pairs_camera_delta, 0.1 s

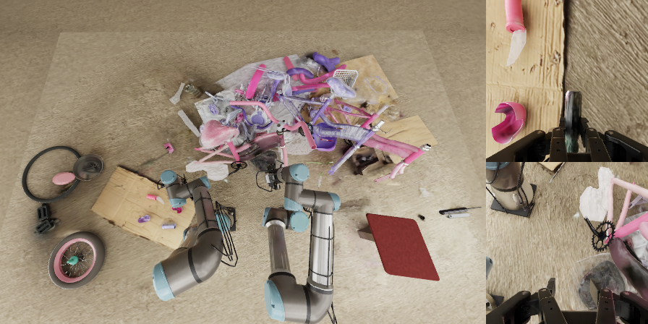R 146 90 988, -28 16 95, -20 -97 10, 54. L -411 195 1166, -8 39 92, 35 -85 39, 24. Camera 1248, 2 -25 -97

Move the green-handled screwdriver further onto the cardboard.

R: position x=+0 y=+0 z=+0 grip=+1 | L: position x=-11 y=-9 z=-2 rotation rx=+0.1 ry=+0.3 rz=+1.0 grip=-24
